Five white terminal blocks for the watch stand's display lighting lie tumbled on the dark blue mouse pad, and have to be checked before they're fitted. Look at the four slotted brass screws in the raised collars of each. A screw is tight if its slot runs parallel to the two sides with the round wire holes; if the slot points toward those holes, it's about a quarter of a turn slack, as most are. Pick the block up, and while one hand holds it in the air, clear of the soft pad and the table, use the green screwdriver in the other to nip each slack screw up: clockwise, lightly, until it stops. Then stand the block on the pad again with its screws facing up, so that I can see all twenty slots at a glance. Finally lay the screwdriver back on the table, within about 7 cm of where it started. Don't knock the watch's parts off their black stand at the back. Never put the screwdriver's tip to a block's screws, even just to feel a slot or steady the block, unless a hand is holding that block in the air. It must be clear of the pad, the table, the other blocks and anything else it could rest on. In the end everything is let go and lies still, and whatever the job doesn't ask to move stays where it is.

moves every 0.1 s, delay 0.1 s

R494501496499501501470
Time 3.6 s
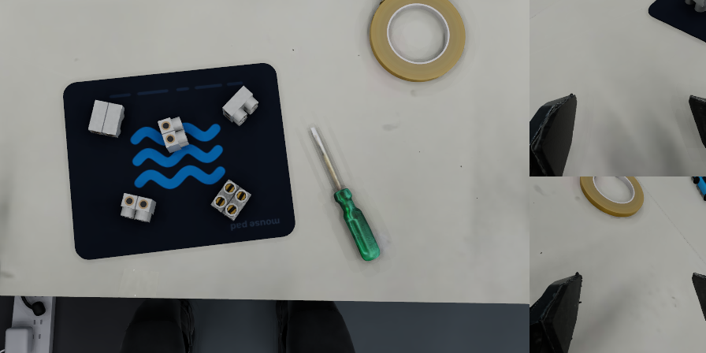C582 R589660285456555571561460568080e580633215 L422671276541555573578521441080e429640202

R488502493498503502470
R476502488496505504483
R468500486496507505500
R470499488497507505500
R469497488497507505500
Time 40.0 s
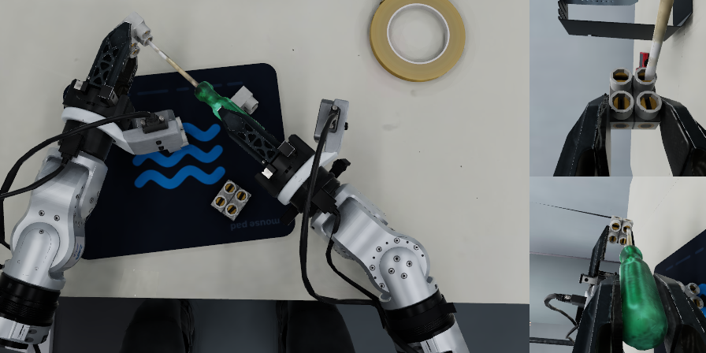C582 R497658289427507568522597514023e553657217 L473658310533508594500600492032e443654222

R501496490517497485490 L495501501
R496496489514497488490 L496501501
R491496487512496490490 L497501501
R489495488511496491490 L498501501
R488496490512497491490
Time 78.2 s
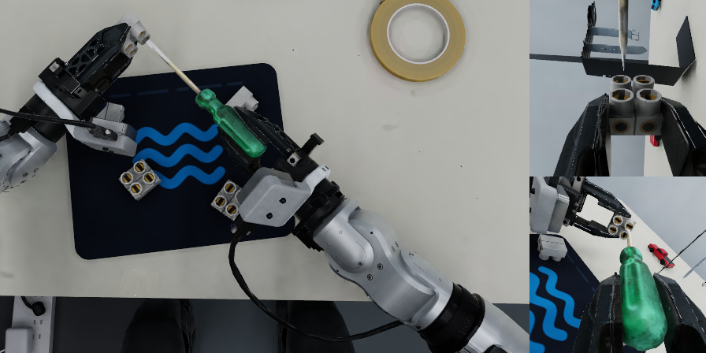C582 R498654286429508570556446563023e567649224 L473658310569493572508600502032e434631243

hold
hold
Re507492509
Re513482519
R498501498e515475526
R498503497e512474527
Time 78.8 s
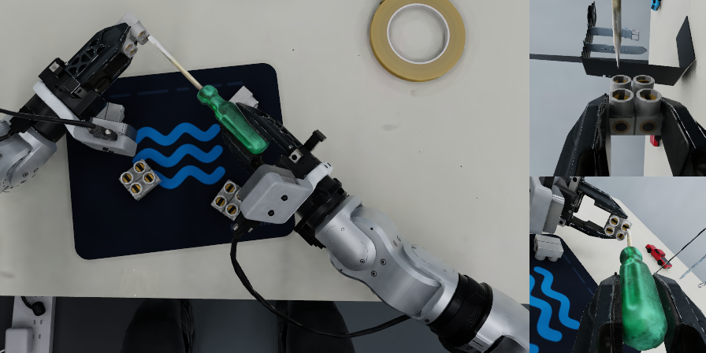C582 R497653287429508570556446563023e569644229 L473658310569493572508600502032e434631243

R501503499e510470529
R504504501e507467531
R507504504499503499490
R508505504499504499490
R509501506501504499490
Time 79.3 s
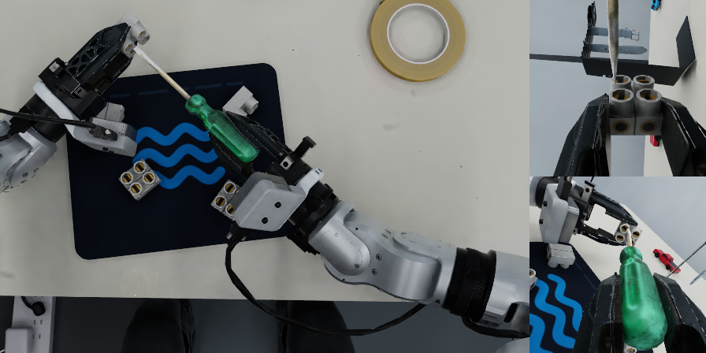C582 R496653285428508568556448565023e572637238 L473658310569493572508600502032e434631243

R506498505502502499490
R503497504
R501497503
R501498502
hold
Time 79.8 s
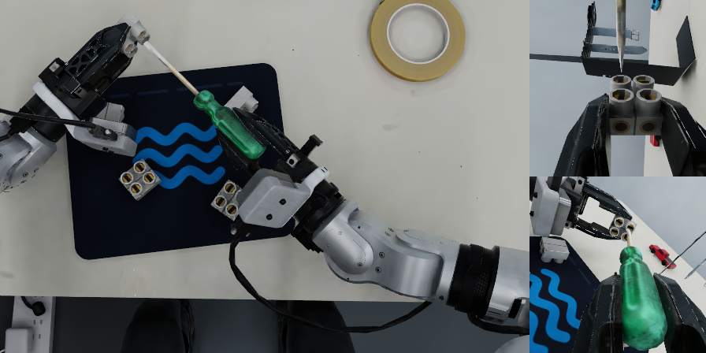C582 R497654286429508570557447563023e572635239 L473658310569493572508600502032e434631243

hold
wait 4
R498501501
R497502502
R495502504
R495502504
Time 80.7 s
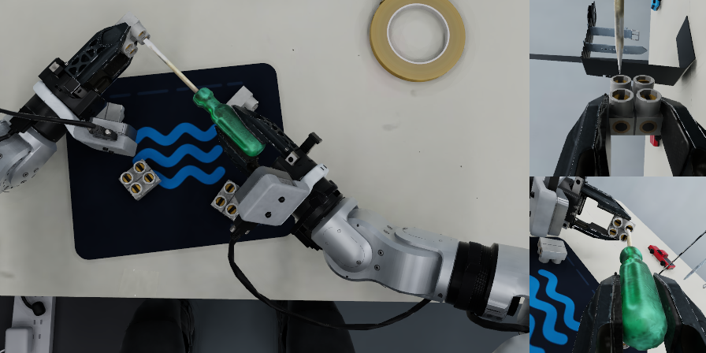C582 R497654287429507570557447563023e572635240 L473658310569493572508600502032e434631243

R494501505497501502490
R495502505494501505490
R495500505489501510490
R496499505486501514490
R497500504476502525490 L502500499
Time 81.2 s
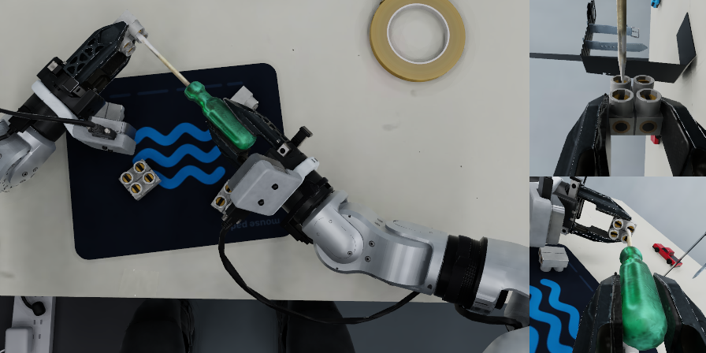C582 R494654289429508570562460567023e569637240 L472658311569493573508600502032e434631243

R498501502467503533490
R500501501462503538490 L502500499
R500500501461503539490 L502500499
R500500501461503540490 L502500499
R499501501461503540490 L502499499
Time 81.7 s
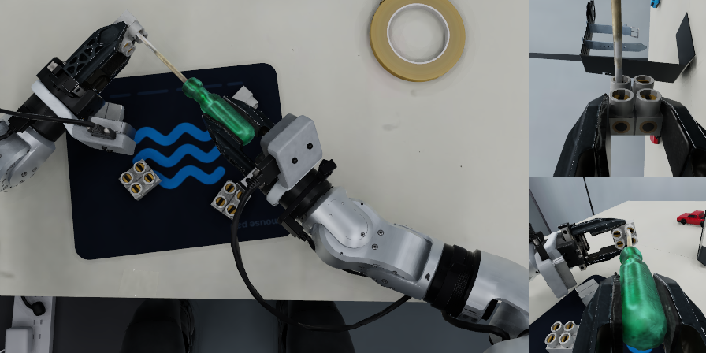C582 R494654289429508570569526567023e568642236 L472658311568493573508600502032e434631243

R500501500461503540490 L502499499
R499500500461503540490 L502499499
R499500499461502540490 L502499499
R498498499462502541490
R501497496481501521490
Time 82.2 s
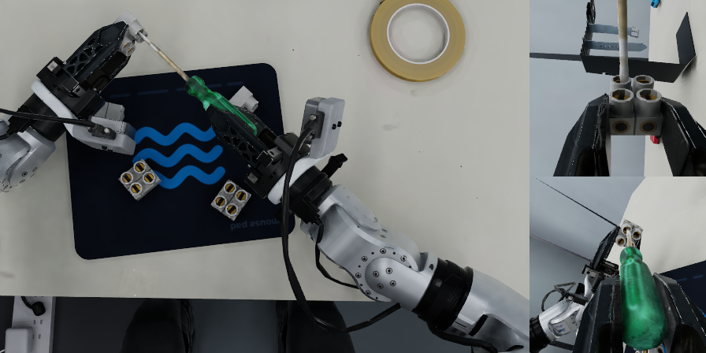C582 R495655289429507570530593522023e567646231 L472658311568493573508600502032e434631243

R505496494500500502490
R506495492513498488490e505500489
R506496491517498485490e505500488
R501497490516498484490 L495501503
R497497489515498486490 L494501503501497502490
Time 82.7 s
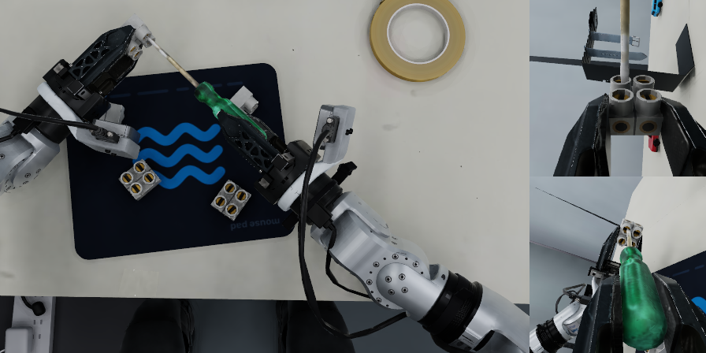C582 R498654288429507570539587530023e568647227 L474658310570492571510600501032e434631243

R494498488512497489490 L495501502
R492500489511497490490 L497501501
R492500490511498490490 L498501500
R490499490511498490490 L498502500
R492498492509498493490
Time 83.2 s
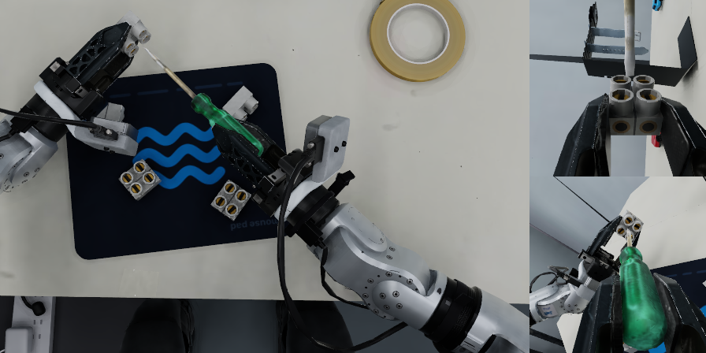C582 R496654284429508570552573544023e568647228 L473658310569493572508600502032e433631243

R493498494520497481490
R495498496532496468490
R496499496541495458490
R497501495543495455490
R497500495544495455490
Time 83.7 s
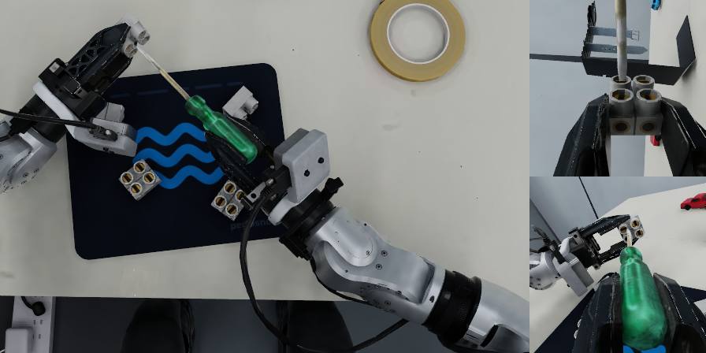C582 R495654284430508571571517568023e569644231 L473658310569493572508600502032e433631243

R497500495544495455490
R498501495528496471490
R498501496513498486490
R498501497503499497490
R498499497
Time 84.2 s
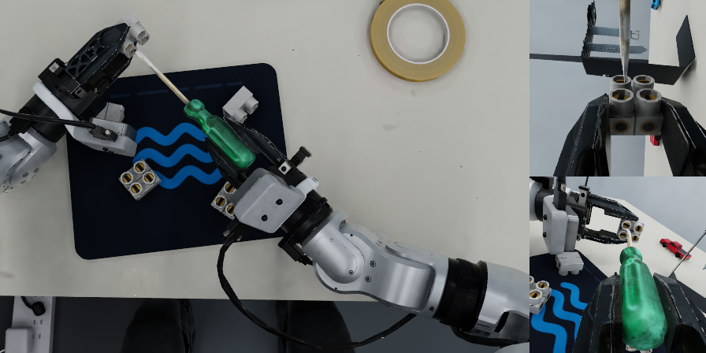C582 R495654284430509571564463568023e570640235 L472658310569493572508600502032e433631243

R498499497
R498499497
R498499498
hold
hold
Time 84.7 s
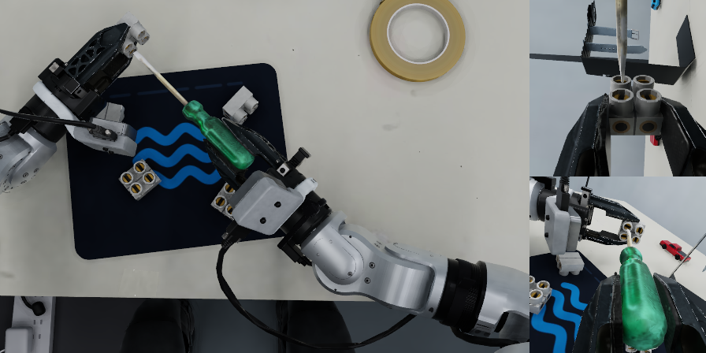C582 R494654283429508570563462568023e570640235 L472658310569493572508600502032e433631243

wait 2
R499502501
R497503503
R496502504
R496502506
R496501507498500503490
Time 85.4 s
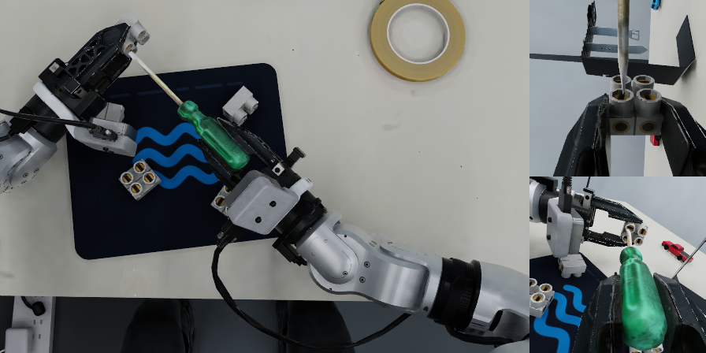C582 R493654284429508570563463568023e569642236 L472658310569493572508600502032e433631243

R496501507495500505490
R496500507489501511490
R496500507485501515490 L503500498
R498500506474503526490 L504500497
R500499505465503536490 L506500496499503499490
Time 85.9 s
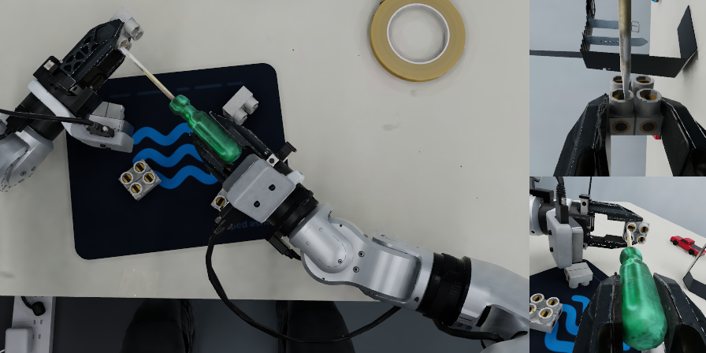C582 R491655285429508569568487572023e567644235 L470658312566493574506600503032e433631243

R501499504458504543490 L507500496499503498490
R502496505458505545490 L505500497
R503495505457505545490 L498500501
R502496505457504545490 L498500501
R502496504457504545490 L497501502
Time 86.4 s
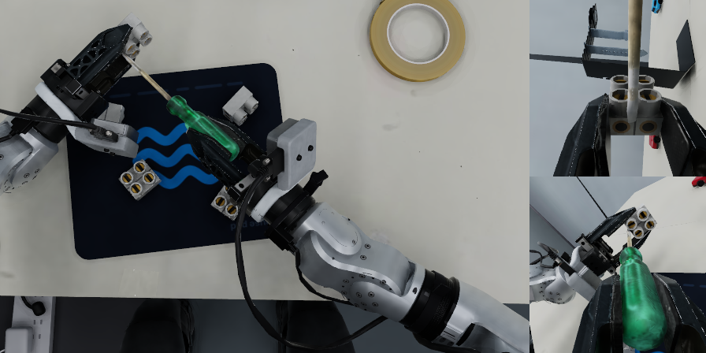C582 R490655285428508569556564552023e564649229 L473658310569493572510600501032e433631243

R502497503457505545490 L496501503
R506496500478503524490 L497500502
R509495498499501503490 L497500501
R510495496513500489490 L497500501
R510495495517500486490 L498500501
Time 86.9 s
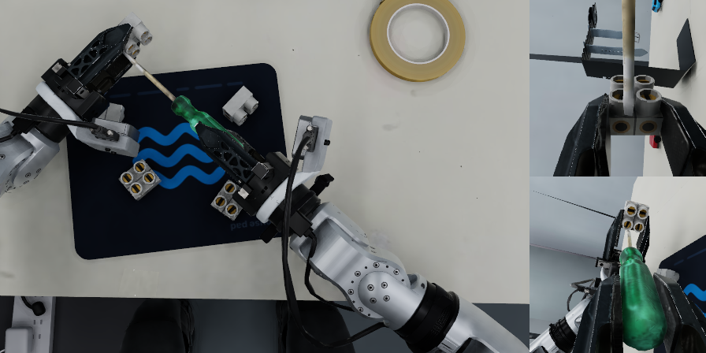C582 R492655284427507568530593522023e563651225 L473658310569492572509600502032e434631243

R508499496516500486490 L498500501
R506503498515500487490
R501506496511498489490e500501495
R501508498511498489490
R500509500512498488490
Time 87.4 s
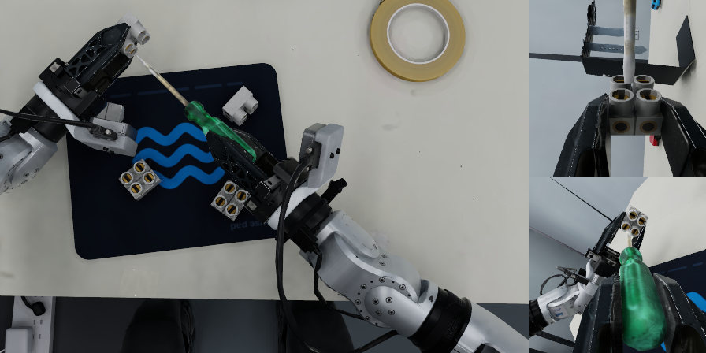C582 R495656283429507570547579540023e566650224 L473658310569493572509600502032e434631243

R499507500512499488490
R499505499524498476490
R499501499536497463490
R499500500545496454490
R499501499547495452490
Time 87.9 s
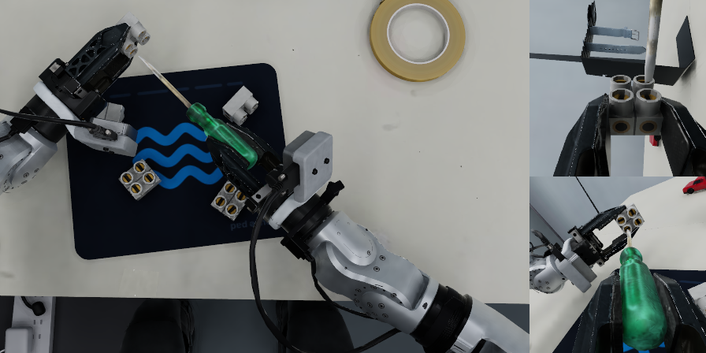C582 R495658284429507570566541563023e566649225 L473658310569493572509600502032e434631243

R498501498547495452490
R499501498547496452490
R499500498531497469490
R500501499514499485490
R500501500503500497490
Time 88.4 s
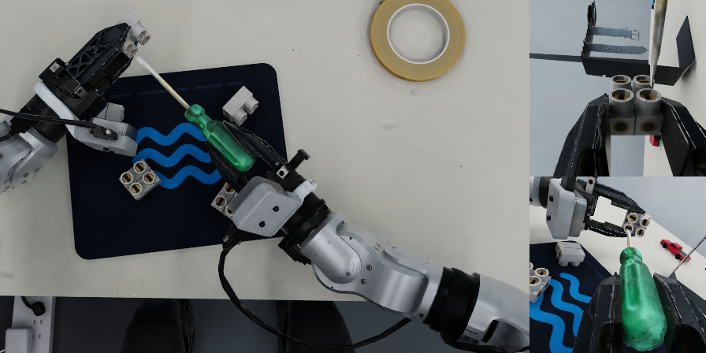C582 R495658283429508570561457566023e569644232 L473658310569493572509600502032e434631243

hold
hold
hold
hold
R501499499504500496490
R501499498507499493490
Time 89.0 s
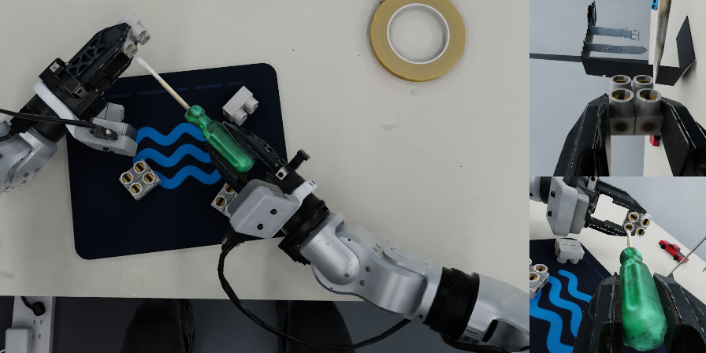C582 R495658283429507570560453565023e569644232 L473658310569493572509600502032e434631243

R499499500509499490490
R496500503509499490490
R495501504506500493490
R495501504503500497490
R497502505498501502490
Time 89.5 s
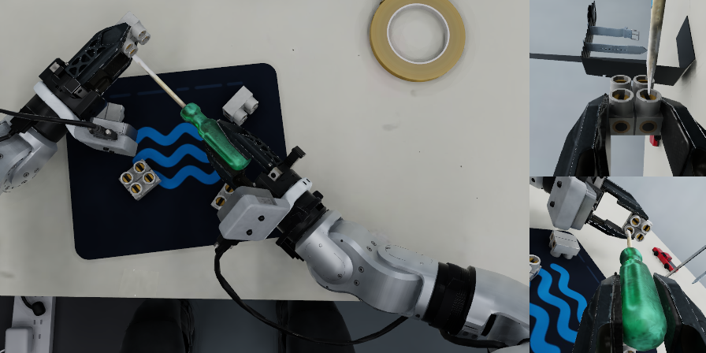C582 R493658284429507570553441560023e568643234 L473658310569493572509600502032e434631243

R497502506495501505490
R496501506489501511490
R496501506485501514490
R498500504474502526490
R500501502465503535490 L501500499
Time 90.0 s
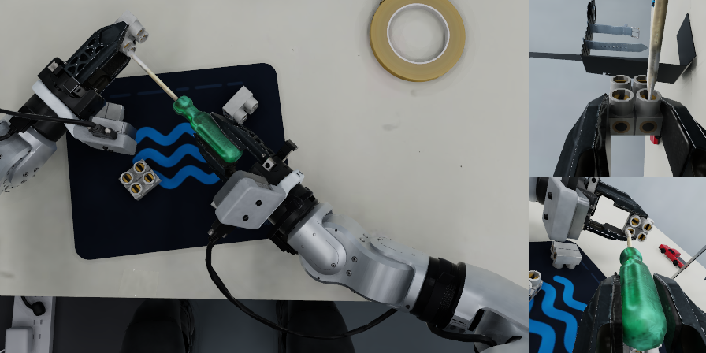C582 R491658286429507570562461568023e566646233 L472658311568493573508600502032e434631243

R501500502460504540490 L502499498
R501500502459504541490 L502499498
R501500502459503542490 L502499498
R502501502458503542490 L503500499
R502502501458503542490 L502500499
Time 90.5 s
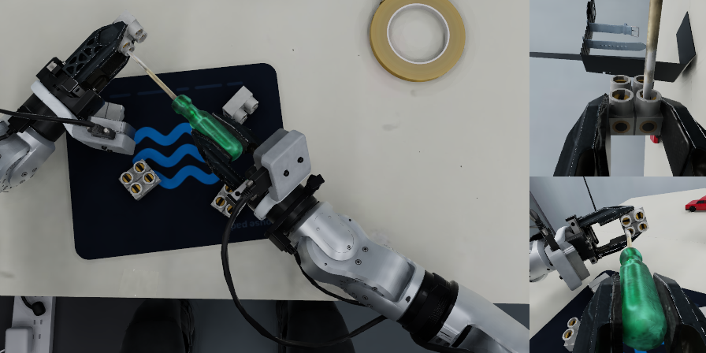C582 R491658286429506570564545562023e563651227 L472658311568493573508600502032e433631243

R501502501458503542490 L502500499
R500501500458503542490 L502500499
R500500500458503542490 L502500499
R503499497478501522490 L502501499
R506498495498500502490 L502501499
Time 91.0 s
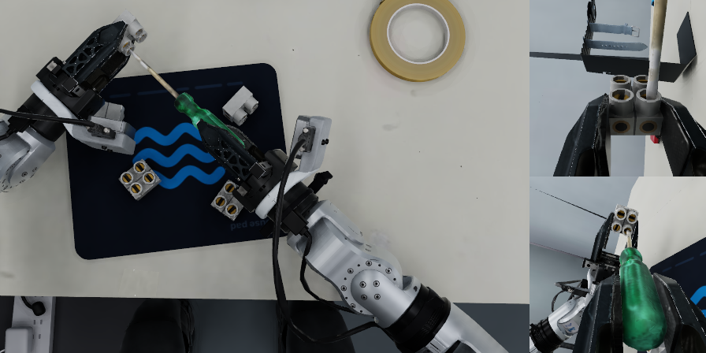C582 R492658286429507570529594520023e560654223 L472658311568493573508600502032e433631243

R507497492512499489490
R507497491516498486490
R504493492517498485490 L495501502
R502489493517498484490 L494501503500498502490
R498488494517498484490 L495501502
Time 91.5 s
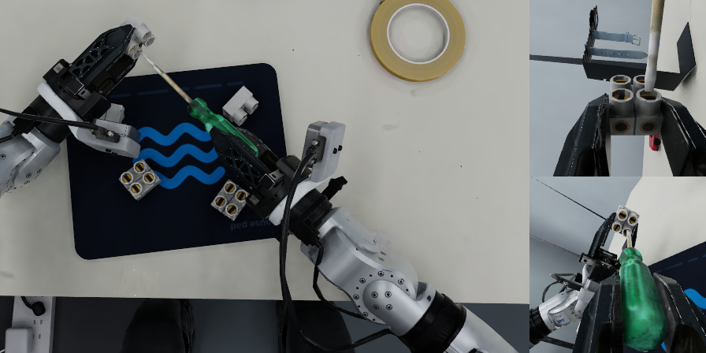C582 R495657284430507571542584534023e564652222 L474658310570492571510599501032e434631243

R496487496517497484490 L496501502
R496491497526496474490 L497500501
R497496497535496463490 L498500501
R497500496542495456490
R497500496544495455490
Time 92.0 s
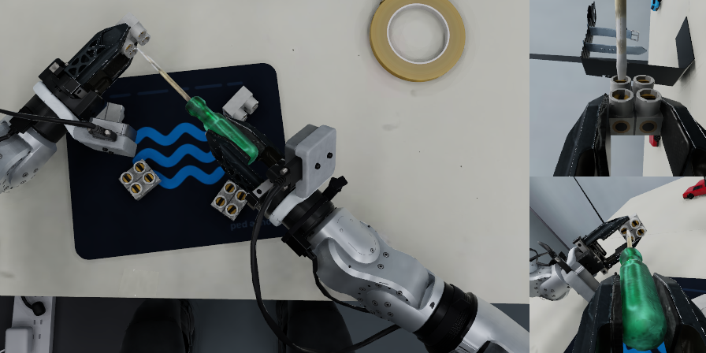C582 R495654284430507571566543562023e567648226 L473658310569493572509600501032e434631243

R498500496544495455490
R499500497544496455490
R499501497528497471490
R499502497513499487490
R500502498502500497490
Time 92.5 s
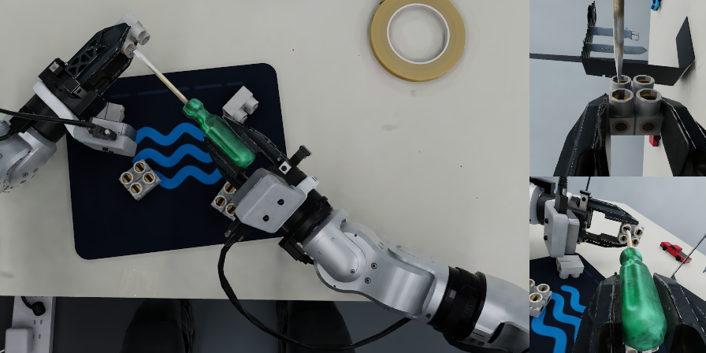C582 R494654283429507570563462568023e570643232 L473658310569493572509600501032e434631243

hold
hold
hold
hold
R498500501
R496500502
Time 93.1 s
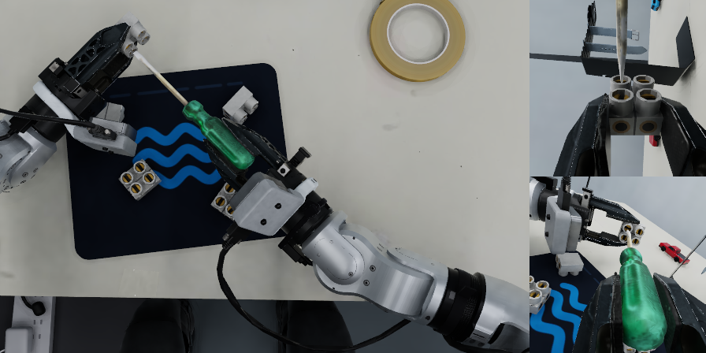C582 R494654283429507570563461567023e569643232 L473658310569493572509600501032e434631243

R495500504
R494500505
R495502506496500502490
R495502506493500505490
R496502506489501510490
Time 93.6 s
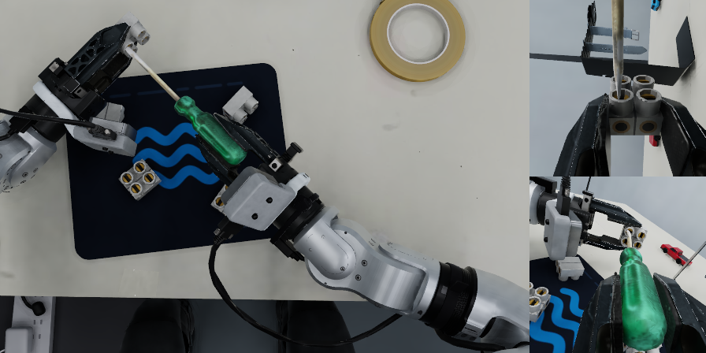C582 R492654285429508570563464569023e567645233 L472658310569493572509600501032e434631243

R496500506486502515490
R498500504473503527490
R500501503463504538490
R501500502457504544490 L502500499
R501501502455504545490 L502500499
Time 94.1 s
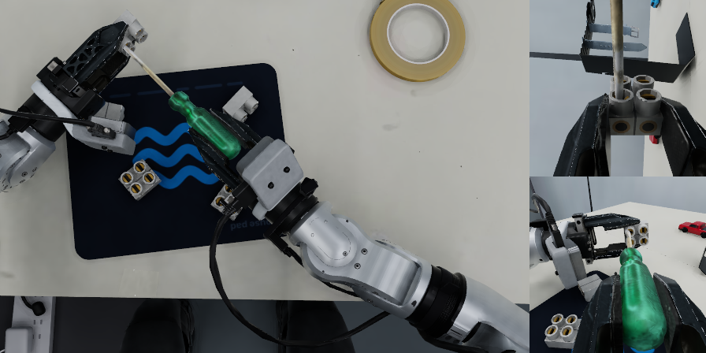C582 R491654286429507570570513570023e564649230 L472658311568493573508600501032e434631243

R501500502455504546490 L502500499
R501501502454504546490 L502499499
R500501501455504546490 L502499499
R500501501455504546490 L502499499
R503500498476502525490 L502500499
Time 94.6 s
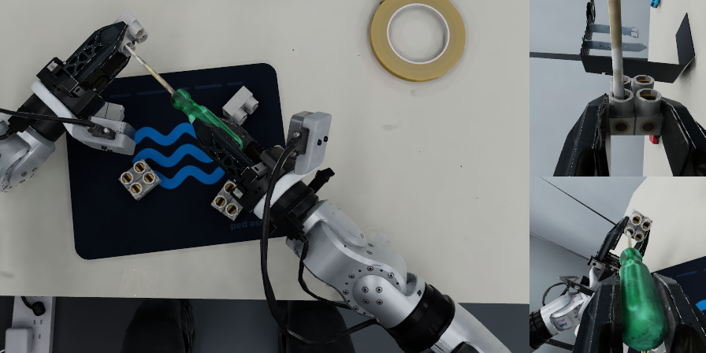C582 R491654286430507571531593521023e560653223 L472658311568493573508600501032e434631243

R506499496497500504490 L502500499
R507497493511498489490
R507497492515498485490
R512501492516498484490 L496501502
R515504492516498485490 L495501503
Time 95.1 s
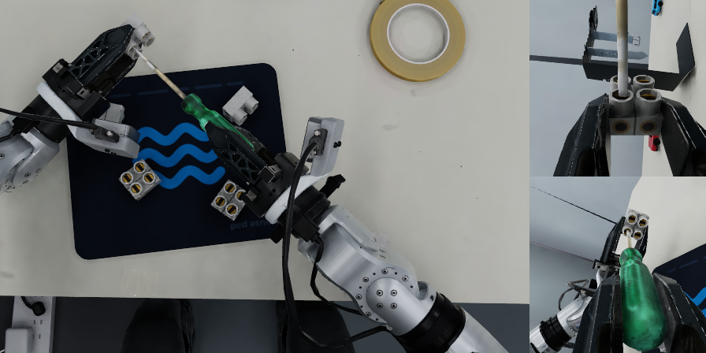C582 R495654284430508571539588528023e563652220 L474658310570492571510600501032e434631243

R511504494511498490490 L496501502
R509502497508498494490 L497501501
R509502499507498496490
R510505500506499496490
R509505501505500496490
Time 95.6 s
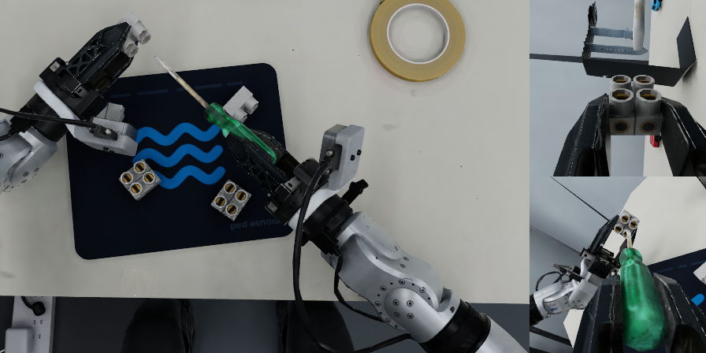C582 R500656283429507570548578541023e567649219 L473658311569493572509600502032e434631243

R508505501504500496490
R508505501503500496490
R508505501503500497490
R508504501503500497490
R505503500
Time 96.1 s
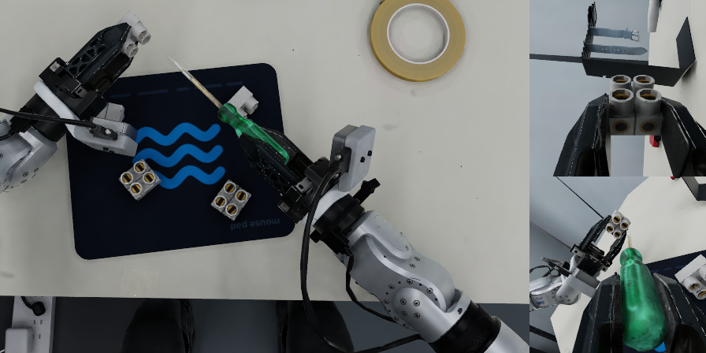C582 R504658284429507570552572545023e569648218 L473658310569493572509600501032e434631243

R503501500
hold
hold
hold
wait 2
R503501498502499499490 L499501498499500500490
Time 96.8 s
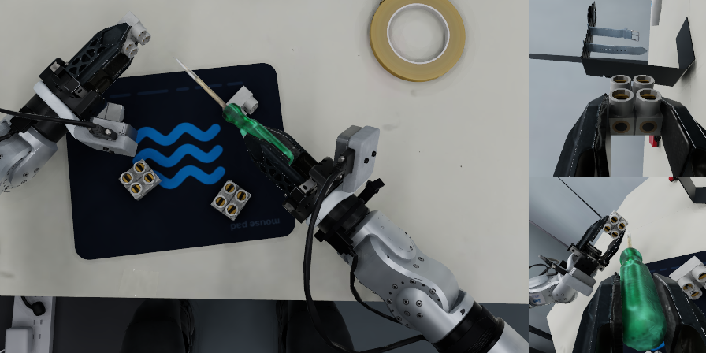C582 R504658284429507570553572546023e570647217 L473658310569493572509600501032e433631243

R505500495503499498490 L499501496497500499490
R513498491506499496490 L499502492493500498490
R519493488507498495490 L499503488490500497490
R524489487508498495490 L498504483485501495490
R525486487508498496490 L499504479483501494490
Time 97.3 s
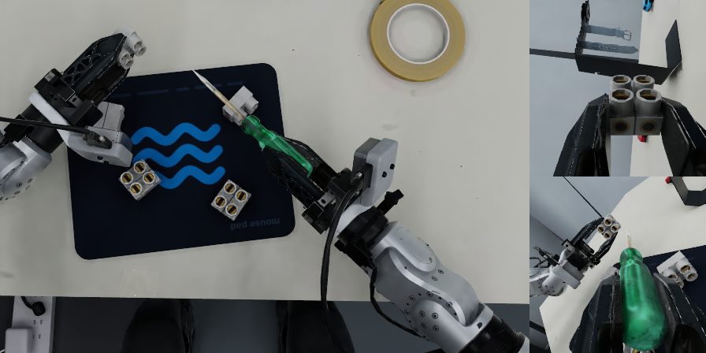C582 R510658280429508569556566550023e573644214 L471659307568499573510599492032e431629240

R521487491506499498490 L500505476480502493490
R517487495504499500490 L501506473478502492490
R509491499 L500507472477502492490
R504495500 L499507472477502492490
R501497501 L500507472477502492490
